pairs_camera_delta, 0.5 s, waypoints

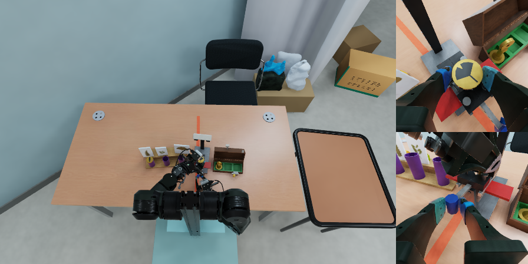R 3 252 1281, -43 -69 59, 90 -38 21, 17. L 15 158 1299, 56 -23 79, 72 62 -33, 39. Camera 1311, -1 -50 -87

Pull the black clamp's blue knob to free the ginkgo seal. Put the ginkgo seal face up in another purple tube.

R: position x=-2 y=+5 z=-3 rotation rx=-0.2 ry=-0.5 rz=-0.6 grip=-17 | L: position x=-2 y=-11 z=-22 rotation rx=+0.5 ry=+1.1 rz=+1.2 grip=-39
